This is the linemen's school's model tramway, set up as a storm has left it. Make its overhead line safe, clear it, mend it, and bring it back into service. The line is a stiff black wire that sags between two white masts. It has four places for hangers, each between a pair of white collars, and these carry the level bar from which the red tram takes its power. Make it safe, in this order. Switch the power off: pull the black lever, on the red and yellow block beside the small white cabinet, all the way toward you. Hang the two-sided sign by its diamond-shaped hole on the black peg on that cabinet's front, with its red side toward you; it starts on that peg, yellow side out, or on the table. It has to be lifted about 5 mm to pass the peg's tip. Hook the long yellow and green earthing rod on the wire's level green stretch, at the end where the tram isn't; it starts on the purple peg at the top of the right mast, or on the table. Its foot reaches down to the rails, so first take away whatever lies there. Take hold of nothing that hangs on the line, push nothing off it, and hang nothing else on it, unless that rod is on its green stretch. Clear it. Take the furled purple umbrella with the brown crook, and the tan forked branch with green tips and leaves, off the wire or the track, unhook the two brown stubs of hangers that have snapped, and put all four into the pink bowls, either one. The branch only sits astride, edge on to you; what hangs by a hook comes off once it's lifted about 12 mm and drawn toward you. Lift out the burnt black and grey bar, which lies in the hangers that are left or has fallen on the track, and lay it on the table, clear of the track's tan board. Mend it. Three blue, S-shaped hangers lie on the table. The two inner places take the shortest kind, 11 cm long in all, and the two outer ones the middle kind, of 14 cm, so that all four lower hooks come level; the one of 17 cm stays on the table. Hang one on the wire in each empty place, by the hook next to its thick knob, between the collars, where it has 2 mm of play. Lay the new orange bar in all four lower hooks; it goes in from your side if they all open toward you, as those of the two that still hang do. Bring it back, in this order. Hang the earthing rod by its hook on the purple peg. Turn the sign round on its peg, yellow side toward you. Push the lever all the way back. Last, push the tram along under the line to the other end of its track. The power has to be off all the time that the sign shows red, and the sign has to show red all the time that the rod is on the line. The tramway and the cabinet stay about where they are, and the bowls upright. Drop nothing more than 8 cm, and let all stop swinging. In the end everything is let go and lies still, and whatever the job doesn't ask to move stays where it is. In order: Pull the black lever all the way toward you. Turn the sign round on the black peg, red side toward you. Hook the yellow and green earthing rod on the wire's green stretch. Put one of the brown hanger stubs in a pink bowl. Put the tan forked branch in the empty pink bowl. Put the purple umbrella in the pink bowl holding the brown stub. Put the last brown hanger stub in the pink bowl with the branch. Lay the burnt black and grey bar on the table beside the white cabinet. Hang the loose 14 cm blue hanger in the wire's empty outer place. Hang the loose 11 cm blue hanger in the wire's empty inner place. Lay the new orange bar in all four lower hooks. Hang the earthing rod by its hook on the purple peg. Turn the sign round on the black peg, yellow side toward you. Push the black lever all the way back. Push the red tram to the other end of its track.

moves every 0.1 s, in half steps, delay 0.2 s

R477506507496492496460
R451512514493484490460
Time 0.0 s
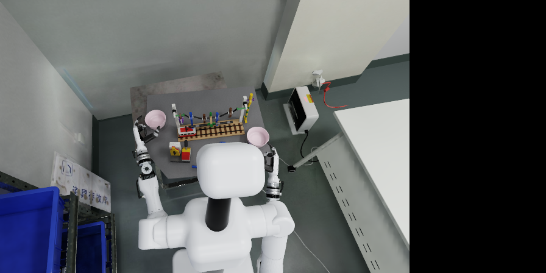C561 R556738362433445551569479569095e556763241 L418744407552470580415483549100e438771285

R417516524491472484474e567510526
R392522532487464479490e583516544
R386522535487460474500
R383520538489460475500
R383516541489460475500
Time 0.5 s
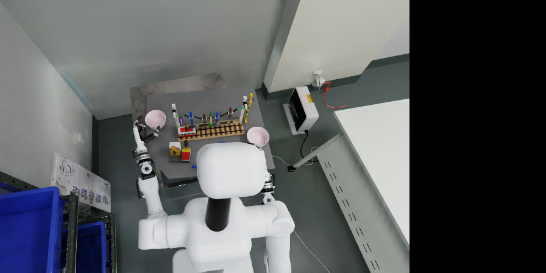C561 R537745367418459540550481584044e566766247 L418744407552470580415483549100e438771285

R383516541489460475500
R384514542491460475500
R386516543491462475500
R393514542491464478500
R399512540493466480500
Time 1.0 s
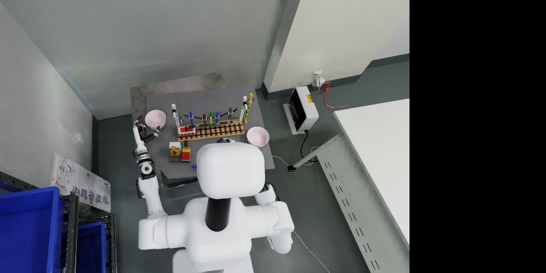C561 R504753375402482509511489599044e572772273 L418744407552470580415483549100e438771285

R408512535494470481500
R415508528494472484500
R430502518495482491500
R441494510499490496500
R466494501
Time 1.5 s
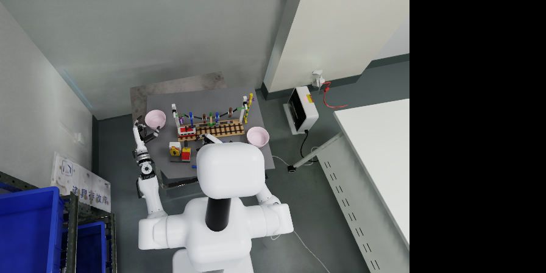C561 R479760381402498481481499598044e569771301 L418744407552470580415483549100e438771285

R489492502
hold
hold
hold
R485502495
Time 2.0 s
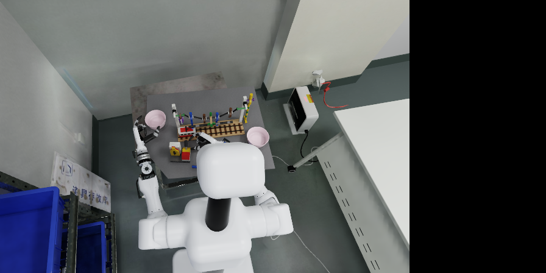C561 R474759382402499478478500598044e565770306 L418744407552470580415483549100e438771285

R469504490
R476488476
R489474467
R495472459
R495476453
R497484449
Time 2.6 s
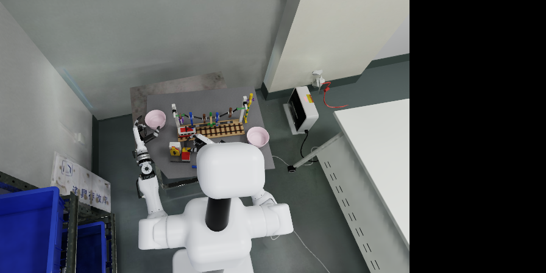C561 R470757377402500479479500598044e563771304 L418744407552470580415483549100e438771285

R496490447
R498500450
R498506453
R501510462
R500512467
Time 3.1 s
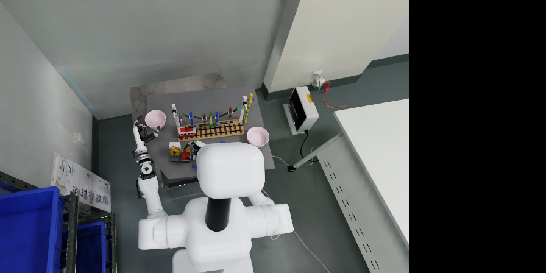C561 R469753365402499478478499598044e564773298 L418744407552470580415483549100e438771285

R501508483
R502504493
R500502497
hold
R504498504 L506498489495508507460
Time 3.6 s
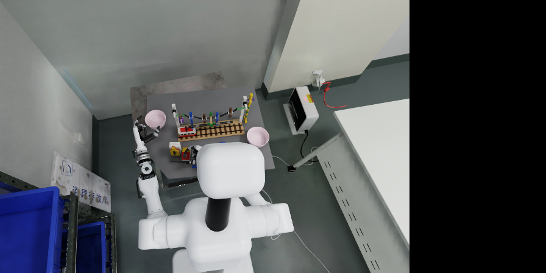C561 R469755361402499478478500598044e565773293 L418744407552470580415483549100e437771284

R507494510 L515498478489514515460
R522494513 L522496462482524525460
R536498510 L531496451477532531468e412482453
R534500507 L530494444475534536487
R524502503 L536496444474536537500
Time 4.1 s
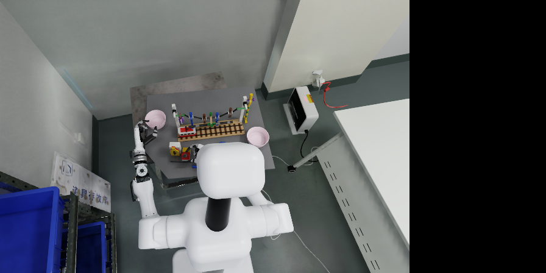C561 R472754363402499478478500598044e566773294 L422743402566485574425479563035e429770280

R513502499 L536494444474536537500
R506502497 L534494445474534537500
L534494445474534537500
L537494448474536537500
L537494451475536536500
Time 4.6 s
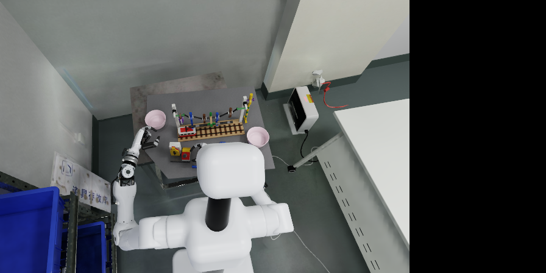C561 R476754364402500478478500598044e569772294 L432743387585524547457479588027e405759274

L538494452475536536500
L543502458477536537500
L546506464478536536500
L541514480486522523500
L536518495495510512500
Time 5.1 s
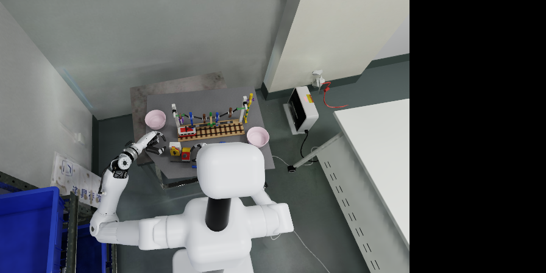C561 R476754364402499478478500598044e569772294 L443744374581558508494494600027e389742280

L524514497497506505500
L510502499
hold
hold
hold
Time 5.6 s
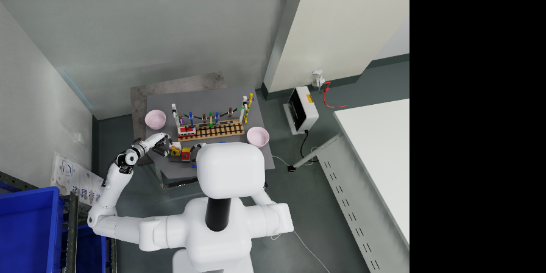C561 R476754363402499478478500598044e570772294 L449747372576565499502499600027e387737286

L507506499
L516512499
L520514498
L517514498
L511510498497500500493
L506504497497500500493
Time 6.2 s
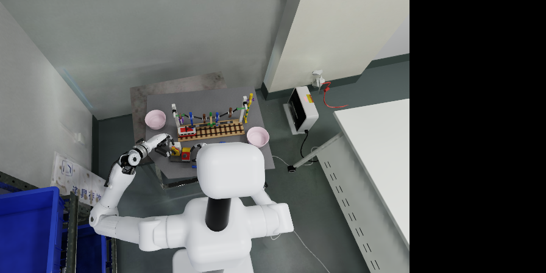C561 R476754363402499478478500598044e570772294 L452749373576566499502499600027e388739287

L503500500500500500480
L501500501501500501483
L501498501500500500495
L501498499500500500495
L501496499500500500495
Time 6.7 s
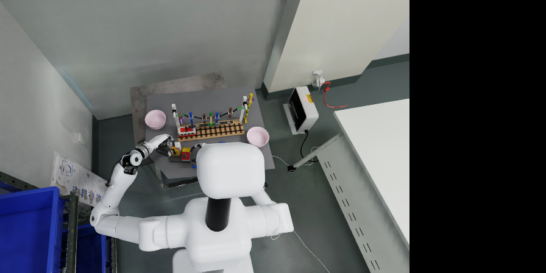C561 R476754363402499478478500598044e570772294 L453750372575566498502500600010e389739287

L500492500
L500494500
hold
hold
hold
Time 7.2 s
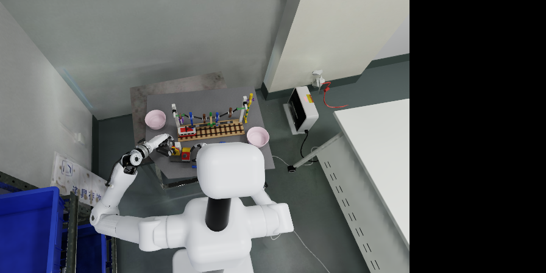C561 R476754363402499478478500598044e570772294 L453749372575566498502500600010e389739287

L497496500
L496494498
L497496494
L499500490
L499502487
L498502489
L499500490
L499500490
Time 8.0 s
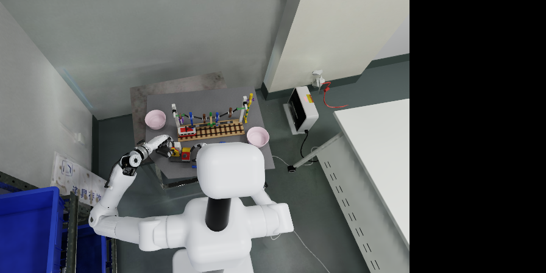C561 R476754363402499478478500598044e570772294 L452748370575566498502500600010e388738286

L498500489
L498502489
L499502490
L501502489
L498500489
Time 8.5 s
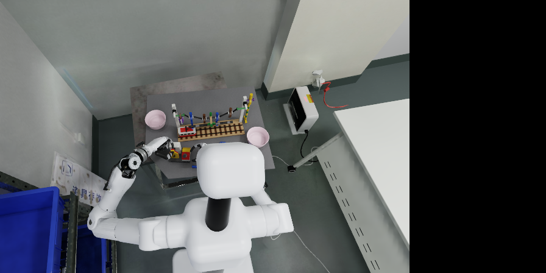C561 R476754363402499478478500598044e570772294 L452748368575566498502500600010e387738284

L498502489
L499502493
hold
hold
hold
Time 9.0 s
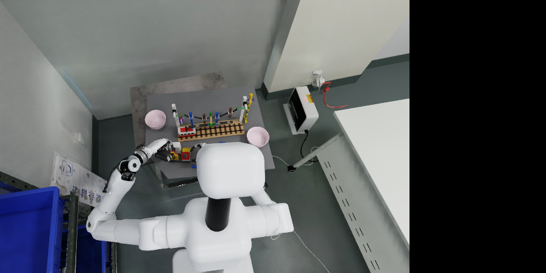C561 R476754363402499478478500598044e570772294 L452748365575566498502500600010e387738281

R504508513501500499485 L499498487501500499495
R506514524504502499485 L497496473
R514520536507506499500 L493474468503506489495
R520518541510508502500 L489452470507510481495
R529512536510510508500 L489442485508508479495
R534504526509510510500 L497438497507506478495
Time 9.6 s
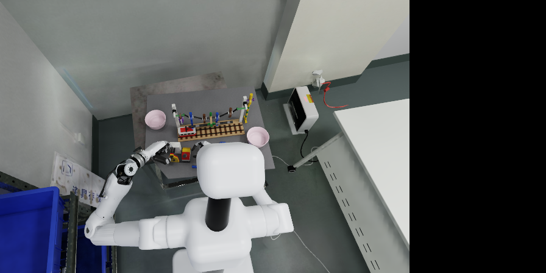C561 R478756369402500480480495598028e570772293 L452744360579561497506497600010e387739277

R542492514511514515500 L512444508508506476495
R549482507512518519500 L525450515511508477495
R545474497513520526500 L544464525513508475495
R543466494514522533500 L556474533511508474495
R526470493514520533500 L574488538511510471495
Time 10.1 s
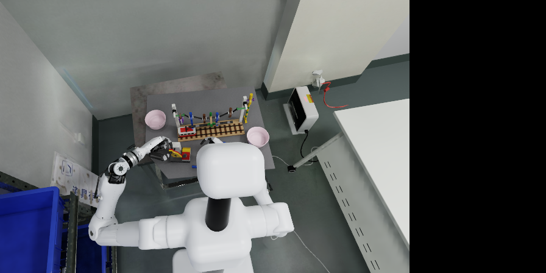C561 R489752374401488492495481598028e571773285 L455730361590544496511488599010e390743278

R510478493511520530500 L584496546514510468495
R495486497505514520500 L574502538511510474495
R482492498501506510500 L559502530507508481495
R487494501e496502504 L532500517505504490495
R494498503e505500506 L510500505
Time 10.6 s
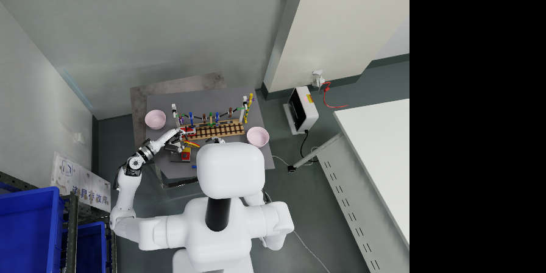C561 R493745373406465504515471595028e565774273 L472728370597522492514474596010e403755287

hold
hold
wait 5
R489494499500502500500
R480488499500504497500
R477482499
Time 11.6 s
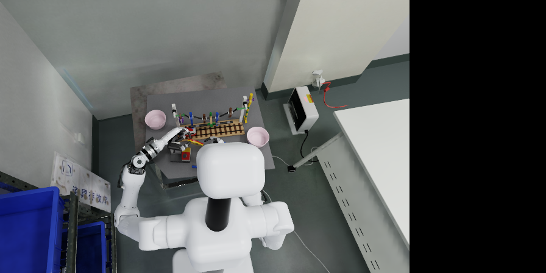C561 R491745373407465505516471594028e564774274 L475728371598520491514473595010e406756289

R477482499503504500500e498502513
R486488499503502500493e511500515
R500494503503500497493
R501496501501500499479
R500496500500500500482
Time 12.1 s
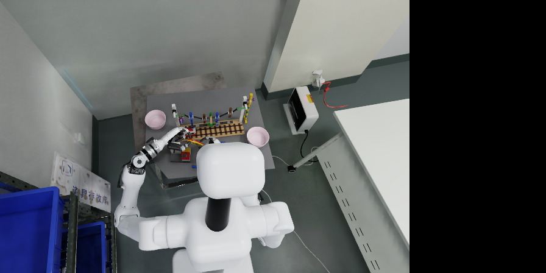C561 R486742373406466507518471594023e563774275 L475728372598520491514473595010e406756289

R500498500500500500495
R500498500500500500495e510498505
R500498500500500500495e510500505
hold
hold
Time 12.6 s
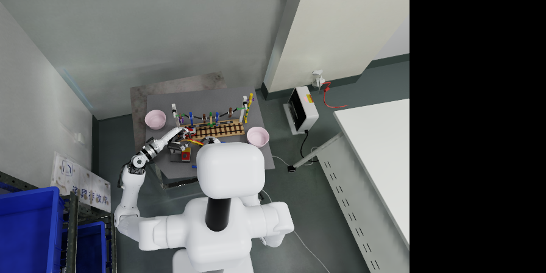C561 R486742373406466507518471594010e564774276 L475728372598520491514472595010e406756289

hold
L501500499500500500520
L500500500500500500520
L482496500500500500510
L463492504
R510496499510506493496 L450488504484494491500
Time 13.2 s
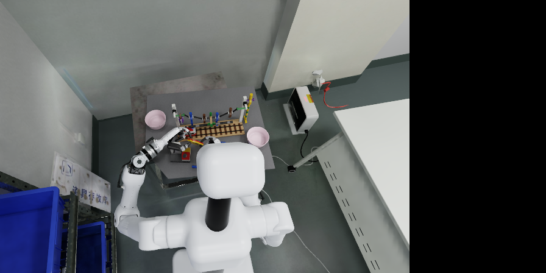C561 R486742373406466507518470594010e564774276 L474728371598520491515472595018e405756289

R520492498519510488496e527496503 L448486501467490481500
R529488496532514482496e537494505 L466488495459486475500
R534486499543518473496 L482490492455486471500
R531486502546520470496 L496494487458488465500
R527484503546522470496 L498498489458488462500
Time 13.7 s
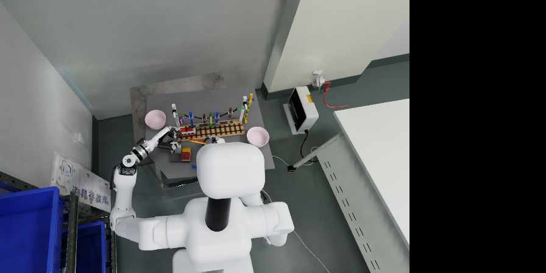C561 R491739373404475510522451585010e569774277 L464725372600503496504496600019e404755286

R520480504544522471496 L499504487458492460500
R515476505545520473496 L499506490460494458500
R512474508547520471496 L500508492465496464500
R508474509545520473496 L499506493470498473500e498502480
R505474509547520474496 L500504494469500477500e451474472
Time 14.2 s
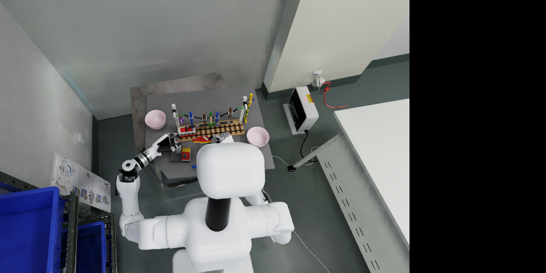C561 R497733374403494524518416551010e573773280 L463725369595469509502534594019e411762282

R504474507547522474496 L499514496466500483500
R503476506548522476496e493500522 L500516497461500484500
R501476504549522477496 L504512496458500484500e444458486
R494478503548522478496 L507510499454496485500e455464495
R492478500549522480496 L511508501450492483500
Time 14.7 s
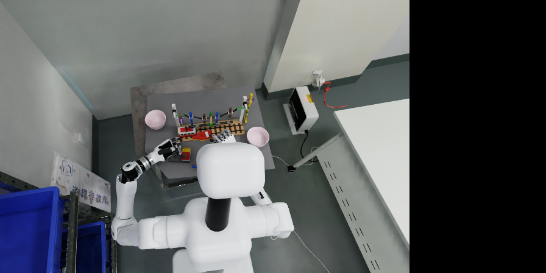C561 R498726375409503542500400506010e574772285 L464726368586454522512560579019e404757278

R486482494549520483496 L524500508451490482500
R485484492548520484496 L530498516452488479500e457452518
R486490494537516488496 L533494519465492485500e466458528
R489494494527512492496 L533494519481494493500
R493498498513508496496 L521490511493498495500
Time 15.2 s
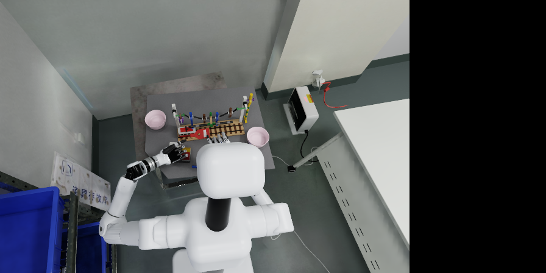C561 R495721372419495559480409464010e571772291 L468726371573454550521585548019e395749279

L510494499
hold
hold
hold
hold
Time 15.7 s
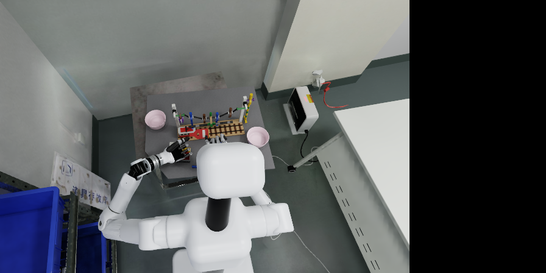C561 R494720372422491562476413457010e570773293 L472725373571455554522587543019e394747284

hold
L510494508499500501500
L518488514496500501500
L520482517
L520482517499500501500
L514488509499500501495
L505494503500500500495
L501498501500500500481
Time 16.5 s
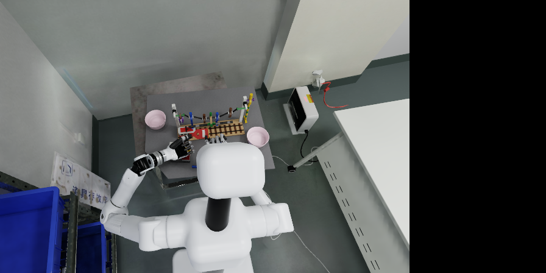C561 R494720372422491562476413458010e570773293 L476723376572458555521589541019e395746290

L501500501500500500482
L500500503500500500494
L499500501500500500495
L500498500500500500495
hold
R500500497500498500522
R500500497500498500522
R510500491500500500510
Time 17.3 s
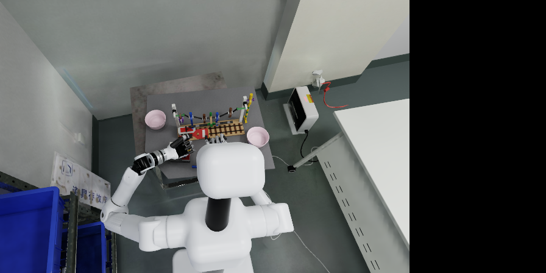C561 R494720372422491562476413458011e570773292 L476723376572458555521589541010e395746291

R521502484
R531506478 L493506495505504509495
R534506475 L488510489512508516495
R543498488495502497500 L475518485521514529495
R551490506490502495500 L470524479525520540495
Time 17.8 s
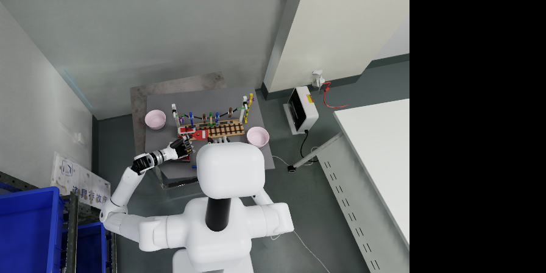C561 R498720369422491562476413457020e573772289 L476723375575459552519588543010e394744291

R553490523492502494500 L463526480527520543495e460448488
R552492537493504495500 L464522478529520541495e461446487
R543494539495502497500 L467528478523520541495
R533496537 L471524480522520537495
R519498524 L470520481526520538495e463432485
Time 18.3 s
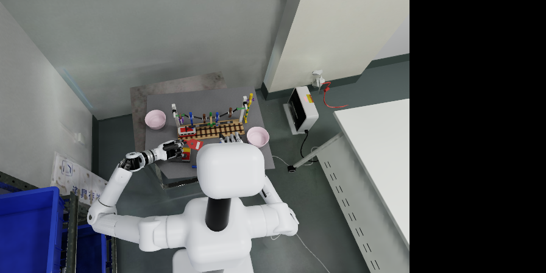C561 R511718373423497564474410464020e582769288 L469729369594480528499579562010e386735288

R505498509 L467526476526522544495
L467526473527522545495
L469526471527524543495
L470526473527524543495e473420476
L469526474526522544495e476416476
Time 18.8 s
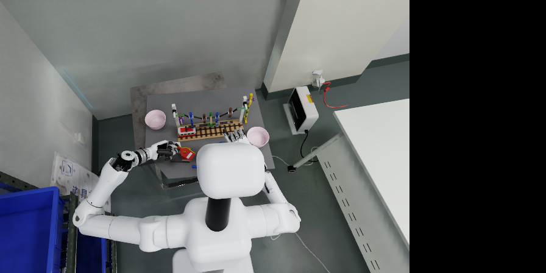C561 R514718377424498564473410465020e584768291 L461735363599512507487557581010e380722285

L467528478527524545495
L471526483529524544495
L478528490529522541495
L482528498529524541495
L489530512530522540495
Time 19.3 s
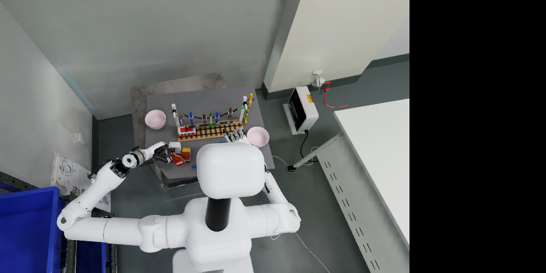C561 R514717377423498564473410465020e585768291 L454742359586550495489528595010e376708280

L496528525531522537495
L506520527524518527495
L510512529517512519495
L508506515508506509495
L504502504
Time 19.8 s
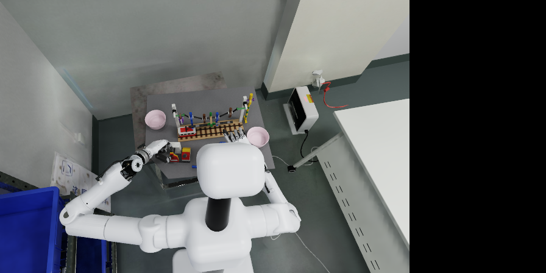C561 R514717377423498564473410465020e585768291 L451748364565576497502501600010e376709283

hold
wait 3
L497502503
L497502505
L498502510
L501502513
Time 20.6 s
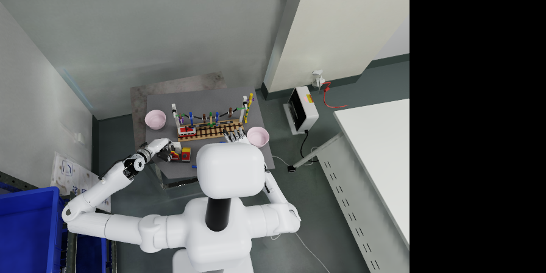C561 R514717377423498564473410465020e585768291 L452749365563577498504499600010e377710286

L501500510
L501498510
L501498513
L502498509
L502498509
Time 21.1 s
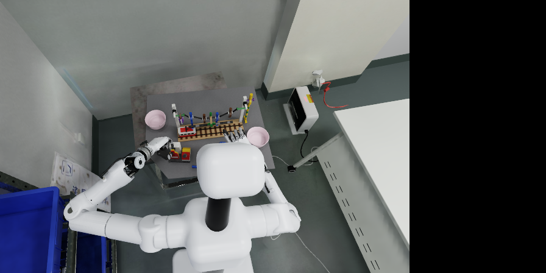C561 R514717377423498564473410465020e585768291 L452749368563577498504500600010e377711287

L501500513
L499500511
L501498510
L501498513
L502498511
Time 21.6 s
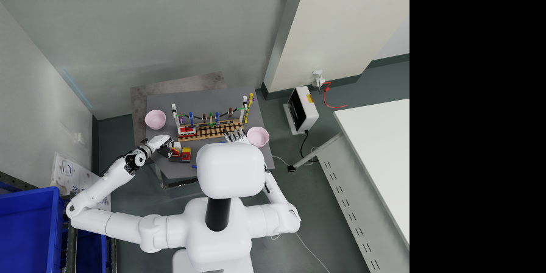C561 R514717377423498564473410465020e585768291 L452749370563577498504500600010e378712289

L501504504
L501510501
L500508500
hold
hold
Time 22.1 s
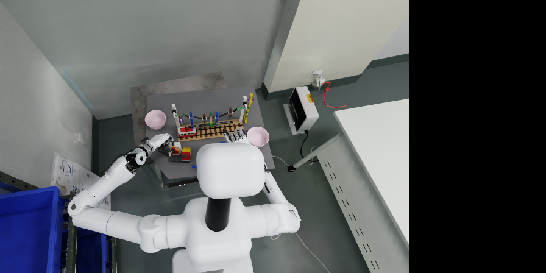C561 R514717377423498564473410465020e585768291 L452750372563577498504499600010e379713291

hold
R509498513492506491506 L500500500500500500520
R518494526485510484506 L499500501500500500520
R530488540476514473500 L489488499500500500509
R540488553467520463500 L479476500
R541482555468520459500 L473470503
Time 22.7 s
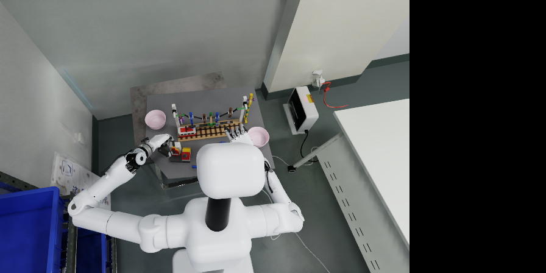C561 R517717382427510568464410475024e589765292 L452750372563577498504500600018e379712291

R541478555468520459500 L474470504
R542474559468520459500 L484482503
R544470560470520457500 L494492503
R548464565473522457500
R549460566473522457500
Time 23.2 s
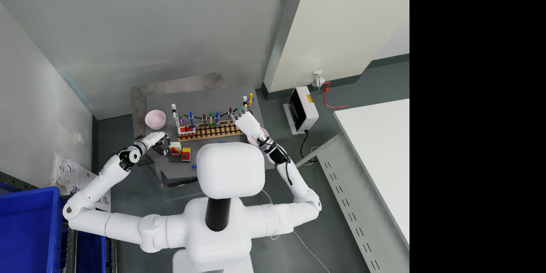C561 R528716398452557567434427515024e603750305 L447745372563577498504500600018e377709288

R552454569474522459500
R553446571475524460500
R550446568475524463500
R542448565476522465500
R531462555479518471500e460398566
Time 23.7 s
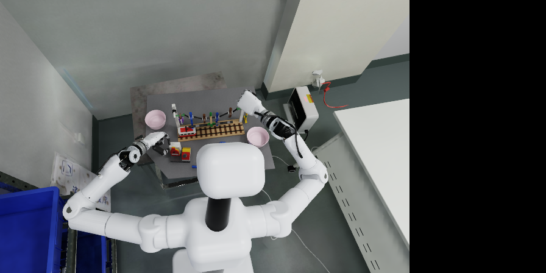C561 R541716414493589546419468549024e605727329 L447745372563577498504500600018e377709288

R522476548479514473500e462408550
R523488538488512481500
R510504526496506490500
R502518511496502496500
R498508504e504490499
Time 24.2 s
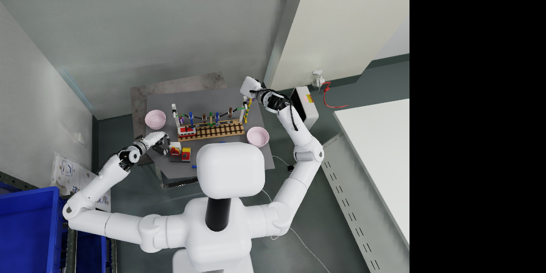C561 R549714426521594527422499563024e596708342 L447745372563577498504499600018e377709288

Re506490497
R504492502
R503496500
hold
hold
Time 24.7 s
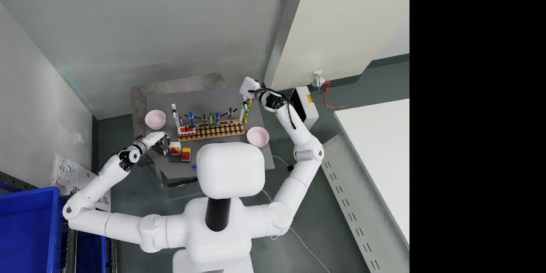C561 R549716427522594525423501563024e596707343 L447745372563577498504499600018e377709288

hold
R501510501
R503518503
R501524504
R503524506e515492489
R501514501500500500495e518482490
